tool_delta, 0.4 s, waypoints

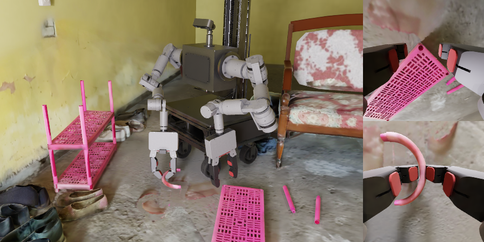R -111 998 1718, -2 97 -25, -100 0 9, 3. L 244 926 1579, 14 99 5, 85 -15 50, 106. Camera 1042, 0 34 94, 100 0 0

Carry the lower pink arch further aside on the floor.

R509502469500500500497 L500500500500500500499
